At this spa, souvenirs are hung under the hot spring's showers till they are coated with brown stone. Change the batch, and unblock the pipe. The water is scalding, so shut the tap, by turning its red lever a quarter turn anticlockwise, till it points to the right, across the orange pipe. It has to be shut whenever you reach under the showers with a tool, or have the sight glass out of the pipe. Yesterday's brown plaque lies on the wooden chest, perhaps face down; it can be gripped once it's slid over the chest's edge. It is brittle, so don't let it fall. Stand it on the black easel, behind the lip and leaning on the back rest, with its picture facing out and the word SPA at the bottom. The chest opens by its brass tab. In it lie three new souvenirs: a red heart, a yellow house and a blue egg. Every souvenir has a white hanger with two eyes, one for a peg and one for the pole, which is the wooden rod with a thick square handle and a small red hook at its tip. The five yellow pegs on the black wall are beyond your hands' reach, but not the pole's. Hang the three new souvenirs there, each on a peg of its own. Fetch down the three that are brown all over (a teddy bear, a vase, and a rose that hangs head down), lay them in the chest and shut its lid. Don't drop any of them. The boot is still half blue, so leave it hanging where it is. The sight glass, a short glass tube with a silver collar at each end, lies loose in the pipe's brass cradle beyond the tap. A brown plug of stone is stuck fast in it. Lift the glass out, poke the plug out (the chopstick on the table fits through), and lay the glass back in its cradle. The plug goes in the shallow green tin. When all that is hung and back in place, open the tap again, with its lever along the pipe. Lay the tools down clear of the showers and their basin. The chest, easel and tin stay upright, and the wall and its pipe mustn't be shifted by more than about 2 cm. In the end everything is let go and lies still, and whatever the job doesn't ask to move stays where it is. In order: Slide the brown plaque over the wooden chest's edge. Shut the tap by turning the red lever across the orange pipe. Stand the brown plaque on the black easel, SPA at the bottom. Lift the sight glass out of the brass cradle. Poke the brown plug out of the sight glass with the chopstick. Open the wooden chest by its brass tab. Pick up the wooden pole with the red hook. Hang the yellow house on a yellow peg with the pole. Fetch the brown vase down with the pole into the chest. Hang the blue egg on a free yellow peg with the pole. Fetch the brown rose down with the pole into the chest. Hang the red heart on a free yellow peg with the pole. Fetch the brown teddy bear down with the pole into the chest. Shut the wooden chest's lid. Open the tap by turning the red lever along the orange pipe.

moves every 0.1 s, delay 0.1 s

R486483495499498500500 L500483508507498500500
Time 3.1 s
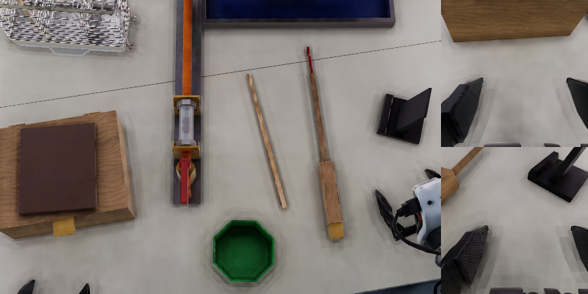C572 R569732310472547584592487538082e569702229 L440728271516548586598481493082e454700190

R472466490498495501500 L501466516514496500500
R461455486497493502500 L501452522518495501500
R458452486498493502500 L501449523519496501500
R460464485497494502500 L497460522513498501491
R462474484497494501500 L493470521508499501491
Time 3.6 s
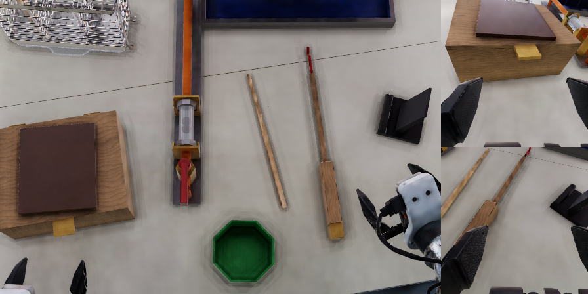C572 R557717306465548581588488545082e571699227 L440713278511530595598483494081e454703193

R466482485496494501500 L491479519504500501494
R465486485497494501493 L487486521499501501474
R463491484496494501493 L481493524495503501475
R462494484496494501500 L477498525492503501486
R461496483495493501494 L475501526491503501473
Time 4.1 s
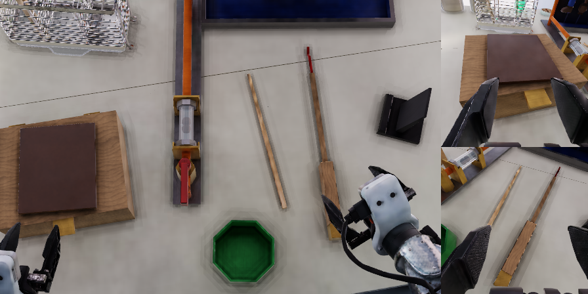C572 R541707302457549576584490553076e571700232 L435705289512527595599487491050e444704204

R460499481494493501495e489508524 L475503526490503501475
R462501482494493501500e484509526 L477504525490504500486
R472504484494494501500 L484505516492502500500
R477504487495495500495 L485504513493501500475
R480502488497495499495 L487501513494502501475
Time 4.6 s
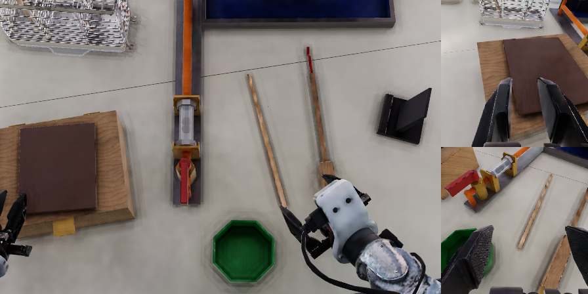C572 R526705297450550571580494560070e566704242 L427706300517539591598487488018e433698217

R478501488496494500500 L486498514495502502488
R481502489496495501500 L488500511496501501500
R485502491496496501500e512490503 L489499509497501501500
R487501493497496501500e515488500 L490497508
R488501495497497501500 L491495507499500502500
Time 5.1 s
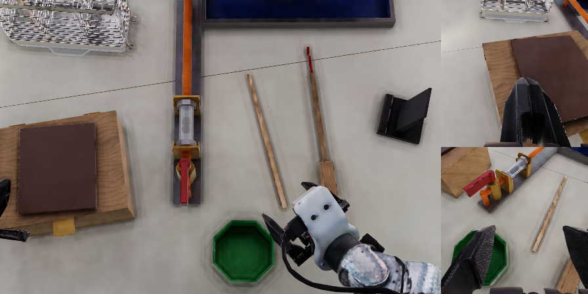C572 R519704294448551568577494564066e566703246 L423707304519545587598486486000e430694223

R487500495497498503500 L492494507499500502500
R489501495497498502500 L492494508
R490501496497498501500e510489503 L492494507499501502500
R493502497e510489502 L493494505
R495502498 L495494503
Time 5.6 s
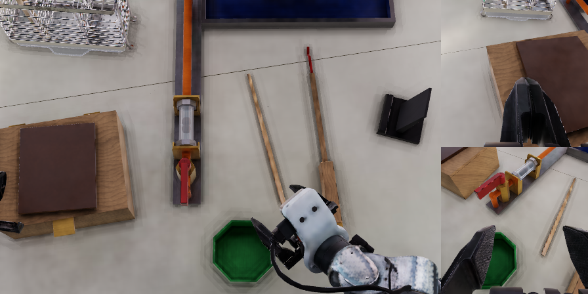C572 R515703293445552565575495566066e570699247 L421708307520548585598487485000e428692227

R497502499 L496493502
L496492502
L496492503
L496491503
L498493502
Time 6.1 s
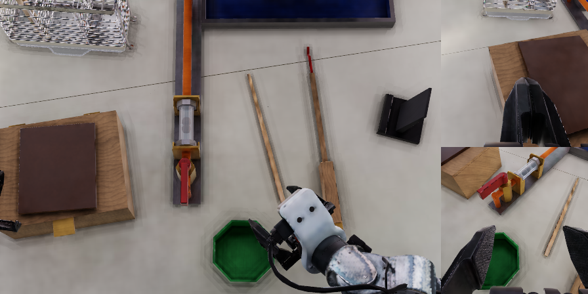C572 R515703293444552565574497567066e571698248 L421707307520549585598487484000e428691227

L499496501
L499497500
L499498500
hold
hold
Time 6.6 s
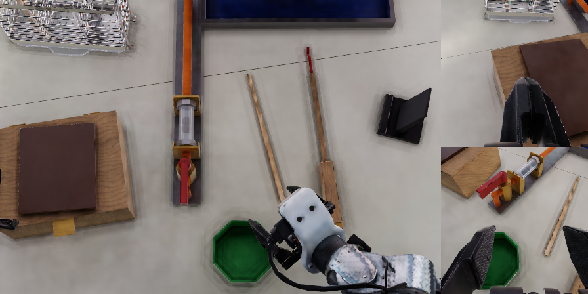C572 R515704293445553564575497567066e571698248 L420706308519548586598488485000e428691228

hold
R489502501499501499491 L501506500497499503500
R478504503497502498491 L501513501494499506500
R468507501495502498486 L502519501492499508500
R468511500493502497490 L502521500491499509500
R468513499493502497486e475499528 L504522500494499506500
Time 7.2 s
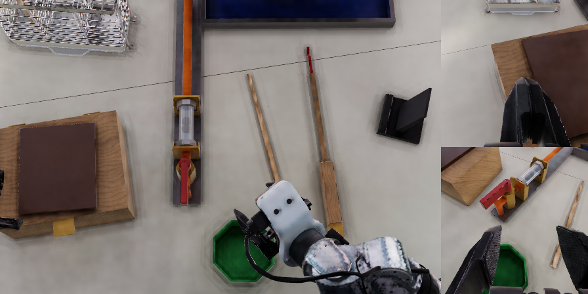C572 R507704295447554565576497565051e566698256 L420710308515554583599494486000e428691228

R469511501494503496490e474497526 L506523502497500503500
R469511501494503496486 L511518503
R468510502494503496490 L515511503
R470510503494503496486 L519507503
R471509504495503496490 L523504503
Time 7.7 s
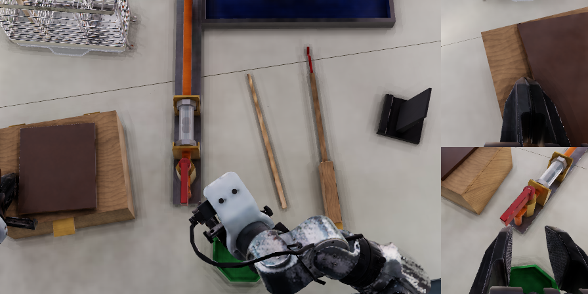C572 R493708297452562562579499562029e553698267 L423716309512557582599498487000e430694229

R470508504496503496486 L525505503
R470506506497504496490 L527504504
R470506507497504496489e469491510 L527504504
R470505507497504497493e469490508 L527504504498501498500
R479509505498503498491 L527505503498501498500
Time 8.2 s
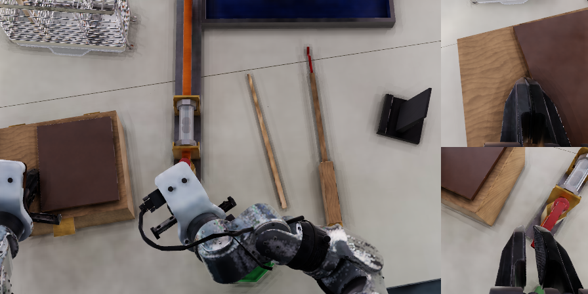C572 R479712299459569560582498558006e540697272 L431716310510557582599500488000e432697231

R487513504 L527505503498502498500
R500511503501499500500 L527504503
R509510502501497500500 L528504504
R514502498502492501500 L521504502
R519497499503489501500 L514504500
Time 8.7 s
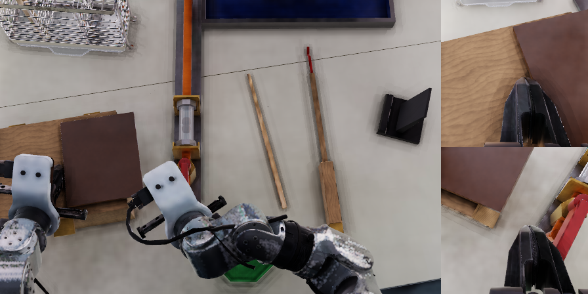C572 R478718299460572557582499558000e538697271 L440716312510557582599499488000e436700234

R520494501502486501500 L508504499
R520492503502485501500e526495500 L508504499
R518492506502484501500e525492500 L508504500
R517492510502483502500 L508504500
R517492516503484501500 L506504499
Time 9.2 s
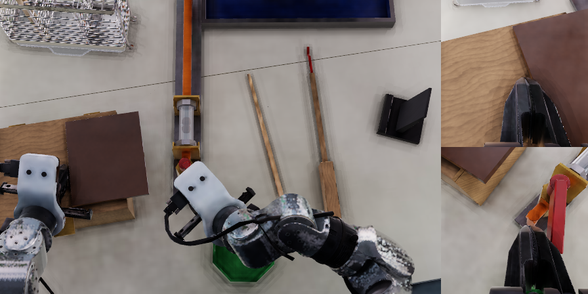C572 R487719299450572548568499573000e550695271 L441716312510557582599499488000e436701235

R511492515503484501500 L505504499
R507492514503487501500 L504504499
R505493512503493501500 L502503499
R503494511503494501500 L502503499
R502493511503494501500 L501503498
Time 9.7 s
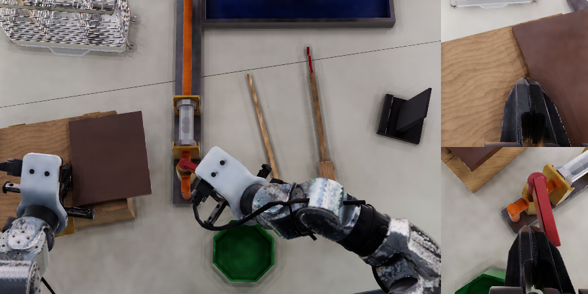C572 R492719303441571537553500585000e557689272 L442716312511557582599499487000e437701235

R503493514503494500500 L501503499
R502493514503494501500 L501502499
R502493514503495501500 L500502499
R502493513503496501500
R502493510503498500500
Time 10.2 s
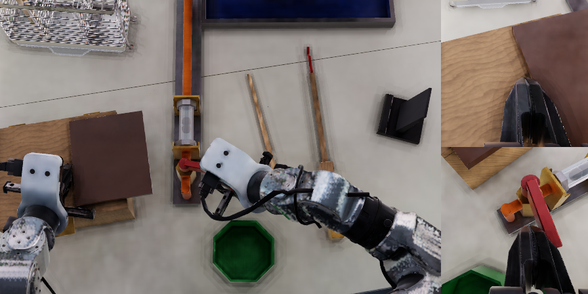C572 R493719306437571531544500590000e559686273 L442716312512557582599499487000e437701235

R501493508503499501500
R500493506503500501500
R500492507503501501500
R500492507503501501500
R500492506503501501500
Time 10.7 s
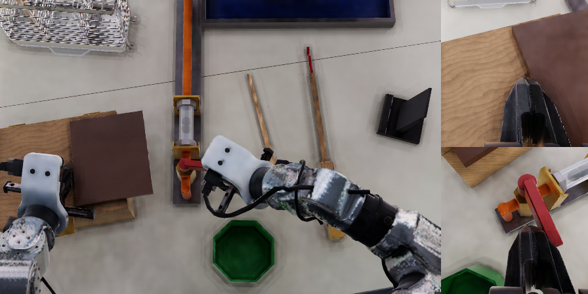C572 R494719307436571530543500590000e559685273 L442716312512557582599498486000e437701235

R500493506
R499494504
R499495503
R499497502
hold
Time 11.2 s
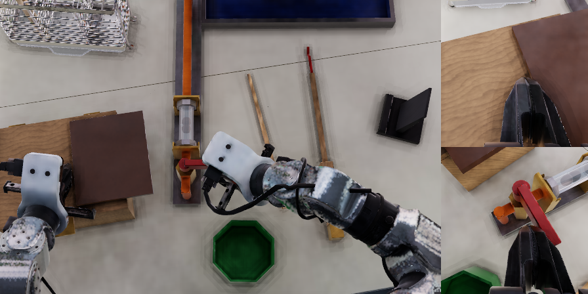C572 R494718308436570532543498590000e559684273 L443716312512557582599498486000e436701235

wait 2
R502493497500501499500 L494498498
R504487493 L488495497
R507477493 L490482495501499501500
R509472493499499501500 L492468494502498503500
R510476493501498506514 L502470493506501510514
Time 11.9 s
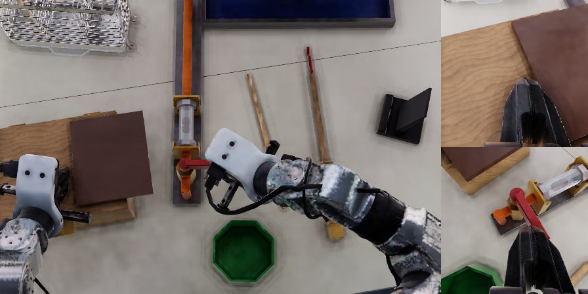C572 R496711308438569536545495589000e561683273 L442715310515560579599495485000e435700234

R510482493503499511507 L508472496511504516507
R508488493506500516505 L513482496514505520505
R508488495509500519500 L515483498515506522500
R507487497511500520506 L515483499517507523505e495497481
R507485498513501520505 L516482499517507522500e493494482
